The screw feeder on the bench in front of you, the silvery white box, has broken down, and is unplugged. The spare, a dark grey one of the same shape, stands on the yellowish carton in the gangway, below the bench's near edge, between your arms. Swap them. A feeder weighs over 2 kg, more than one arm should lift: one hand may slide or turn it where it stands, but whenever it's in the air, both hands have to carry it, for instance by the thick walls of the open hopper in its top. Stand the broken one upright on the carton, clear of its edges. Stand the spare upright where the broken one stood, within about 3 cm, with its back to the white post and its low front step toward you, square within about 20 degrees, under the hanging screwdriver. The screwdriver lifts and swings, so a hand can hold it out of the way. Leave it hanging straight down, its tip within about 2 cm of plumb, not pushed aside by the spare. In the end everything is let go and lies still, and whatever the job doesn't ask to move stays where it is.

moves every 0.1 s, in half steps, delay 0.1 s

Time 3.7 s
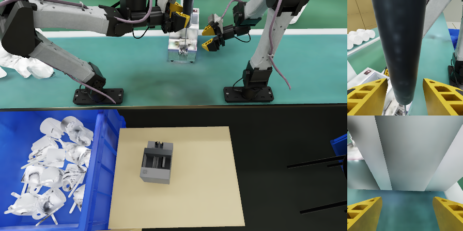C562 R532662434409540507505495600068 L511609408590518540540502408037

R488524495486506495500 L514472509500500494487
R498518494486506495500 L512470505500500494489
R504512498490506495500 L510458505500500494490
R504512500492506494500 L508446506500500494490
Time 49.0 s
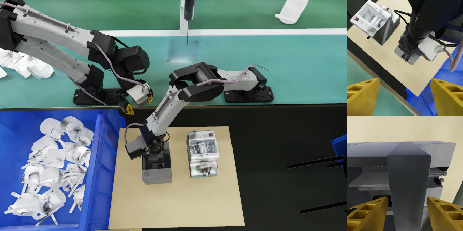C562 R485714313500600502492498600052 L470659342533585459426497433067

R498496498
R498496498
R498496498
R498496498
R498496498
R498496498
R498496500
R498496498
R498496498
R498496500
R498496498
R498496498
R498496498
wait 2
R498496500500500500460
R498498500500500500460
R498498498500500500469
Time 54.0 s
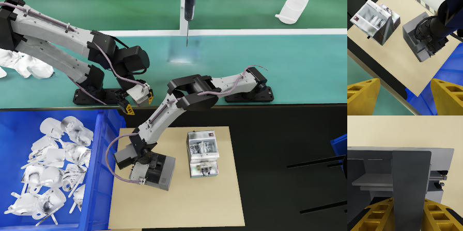C562 R473714300498599488401500516025 L470659342533585459426497433067

R522564543526418499490
R520560547528418501490
R517558553530418500490
R513556557532418502490
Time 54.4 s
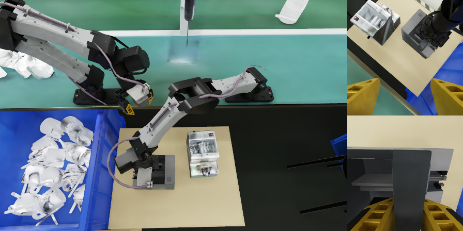C562 R474714295501599485401499489025 L470659342533585459426497433067

R509560562532418504490
R505558566532418506490
R502556570532420508490
R498560574533418510490
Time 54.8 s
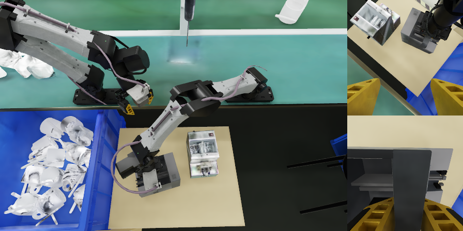C562 R477714291504599483407498463026 L470659342533585459426497433067

R496562574535416512490
R492562579535426512490
R486558583535434514490
R480558589535450514490
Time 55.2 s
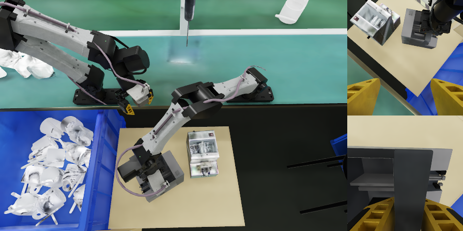C562 R480714288507598484419496442026 L470659342533585459426497433067

R475554593535460514490
R473554594535466514490
R471552594535470514490
R500500500500500500490
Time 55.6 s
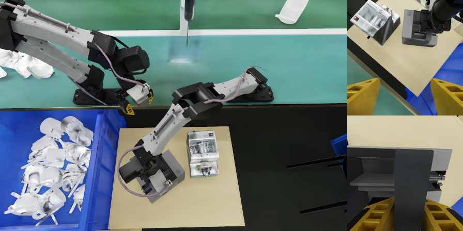C562 R480714288508598483422496438026 L470659342533585459426497433067

hold
R498502504
R496502506
R494502508
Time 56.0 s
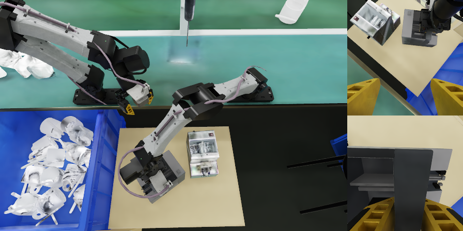C562 R480714288507599485422496438026 L470659342533585459426497433067

R494502508
R494502508
R494502508
R494502508
R496502506
R496502506
R496502506
R502502502504502498490
R510502495508504494490
R516502491512508491490
R519502483514510491490
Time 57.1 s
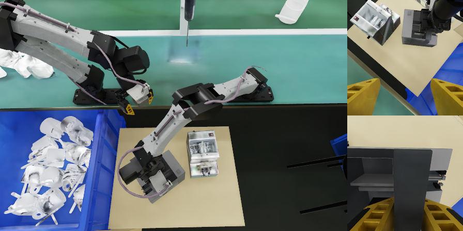C562 R481714288509598485421498439025 L470659342533585459426497433067

R517502483510508495532
R513502487508508498533
R511502489506510498524
R520506493506510494500
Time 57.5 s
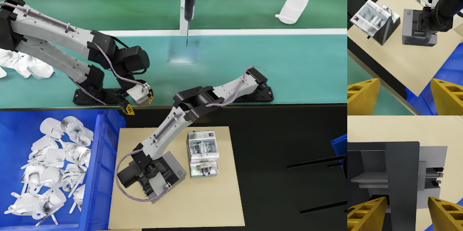C562 R480713287508599487421499438056 L470659342533585459426497433067

R524510495506510494500
R524510495506510494500
R522510495506508494500
R518510497506506494500
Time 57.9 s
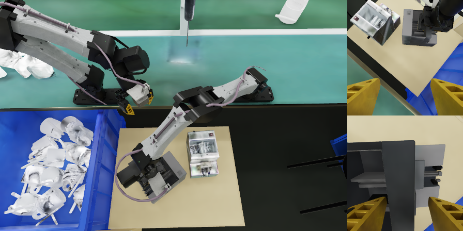C562 R480713288509599489419501441056 L470659342533585459426497433067

R514510493
R512514495
R514518501
R510516505
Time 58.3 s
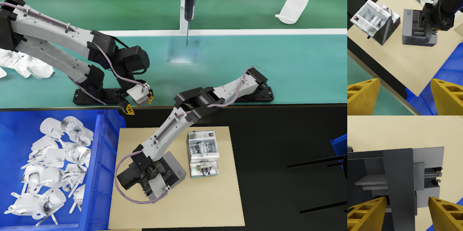C562 R481712286510599489418502443056 L470659342533585459426497433067

R506512506
R504506504
hold
hold
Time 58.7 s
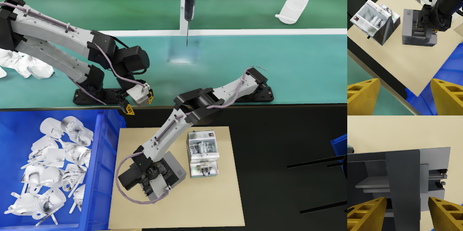C562 R482714287511599490418503443056 L470659342533585459426497433067

hold
R500476502 L504504498
R500452502 L508508494502502500500
R498418498500504502500 L513514489
R490384491496508506500 L513520487502502504500
R479390475499536512500 L511526483502502506500
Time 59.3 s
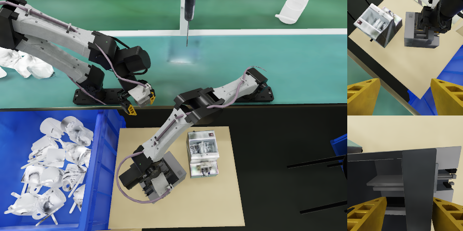C562 R485710289515599493418509444056 L473659341535584459425499434067

R474414465501560514500 L511526479502504506500
R480448467505582514500 L513530475502502508500
R483462471507592512500 L517530475502502508500
R479462473507598514500 L519534471504502508500
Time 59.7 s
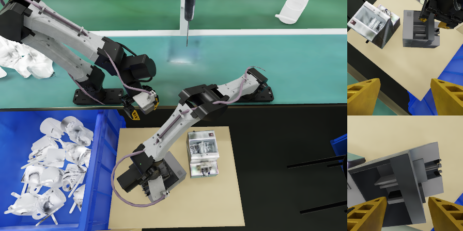C562 R485704286509599494404507472056 L476664337531586459423497436067

R477460471505600518500 L522532469504502506500
R477462471505602520500 L526534467
R479464471503604520500 L530532464504500504500
R477462471501604522500 L530532462
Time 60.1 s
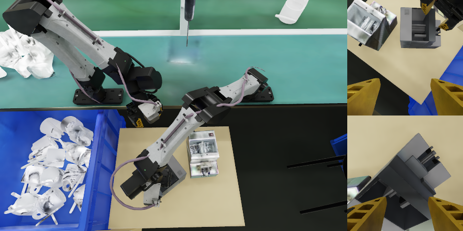C562 R486703284502600499402502519056 L479671332527588460422496438067

R475464475499604522500 L536530460504500502500
R477464477499604524500 L544526458504498498500
R479466479499604524500 L544526456
R483466479497604526500 L542528456504498496500
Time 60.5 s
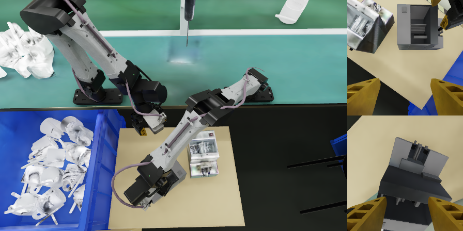C562 R486702281494600504423493563056 L482678326525589462421496439067

R487470483497602526500 L542530456504498496500
R491474488497602526500 L542530454504498496500
R492474490497602526500 L540532454504496496500
R494474492497604526500 L538530456504496496500
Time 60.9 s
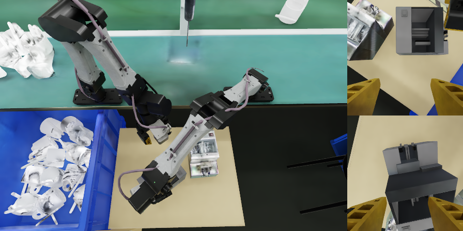C562 R488701278488599510462486591056 L487685320525590463421497439067

R492474492495604528500 L538530458502496496500
R494480494496602530500 L536528460502496494500
R498486498496602530500 L534526460502498494500
R500490500496602530500 L528524463502498494500
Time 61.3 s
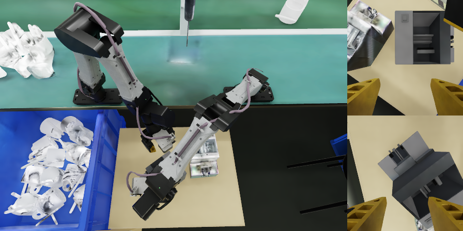C562 R490699277483597517510485598056 L490690315526590465421499439067

R500490502494602532500 L528522465502498494500
R498490504494598532500 L526518467500496494500
R498488508494596532500 L524516469500496494500
R496488508495582528500 L523514471
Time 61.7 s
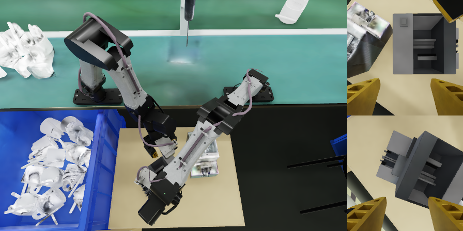C562 R492699276482595524555490583056 L492694311528590466421501438067

R494488506495568526500 L521512473
R490488503497544520500 L519506477
R490490503499526514500 L517500481
R490490501501514510500 L515498483
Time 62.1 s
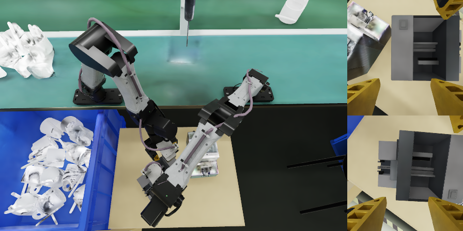C562 R492698277481594527576496565056 L493696310528590466422501438067

R490490501500508508500 L515498483
R490490499500504508500 L515498483
R490492499502502508500 L515498483
R492492498502502506500 L509500488
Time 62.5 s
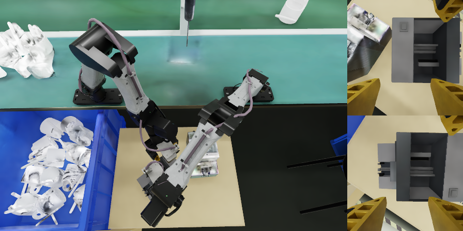C562 R492698277480594528578497563056 L494696308529589466422501438067

R494494498 L504500496
L502502498
hold
hold
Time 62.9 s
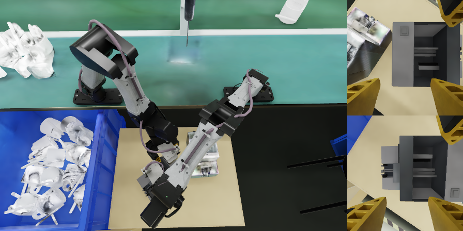C562 R491697276479593529578499562056 L495696308530589466422502437067

hold
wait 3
R496516506 L506514494
R495534510 L513530489
R493550518 L515544485
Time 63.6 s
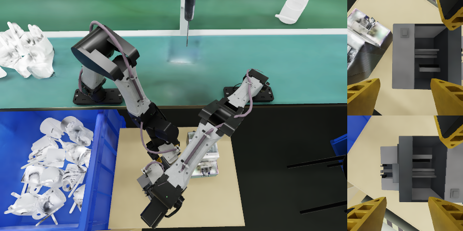C562 R490698276478593528578499562056 L496698307530589465422502438067

R495562526 L513548485
R498566534504500496500 L513546485
R492564536504500496500 L513544485
R490558539504500496500 L513542485
